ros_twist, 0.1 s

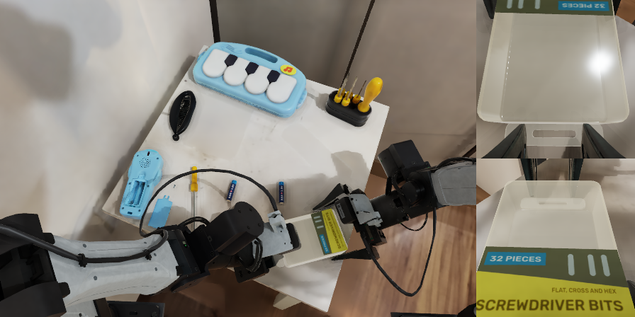R 178 -102 20, -26 82 -51, 95 30 1, 98. L 146 7 25, 21 -66 -72, -95 -30 0, 38. Camera 7 58 709, 43 3 -90, 4 -100 -2

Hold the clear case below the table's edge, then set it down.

right_twist: {linear: {x: 0.000, y: 0.000, z: 0.000}, angular: {x: 0.00, y: 0.00, z: 0.00}}
right_gripper: {position: 0.096}
left_twist: {linear: {x: 0.000, y: 0.000, z: 0.000}, angular: {x: 0.00, y: 0.00, z: 0.00}}
left_gripper: {position: 0.038}
